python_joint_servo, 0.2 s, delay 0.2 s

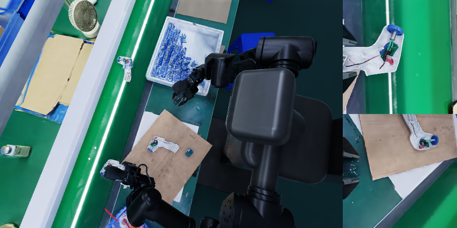R joints 20 -29 21 -147 26 72 51, 281 -130 96, 34 47 -81, 81 -58 1, 29. L joints -1 30 -5 -113 64 68 39, 445 255 59, 58 -3 -81, -5 -100 0, 40. Camera 240 143 1005, 6 -22 -97, -96 -26 0
right.servo_j([0.356, -0.509, 0.374, -2.568, 0.456, 1.255, 0.891])
right.gripper.move(0.029)
left.servo_j([-0.019, 0.518, -0.095, -1.979, 1.113, 1.193, 0.677])
left.gripper.move(0.040)

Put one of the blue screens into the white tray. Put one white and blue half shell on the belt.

right.servo_j([0.559, -0.472, 0.102, -2.608, 0.408, 1.156, 0.919])
right.gripper.move(0.016)
left.servo_j([-0.206, 0.561, -0.179, -1.746, 1.017, 1.145, 0.508])
left.gripper.move(0.020)
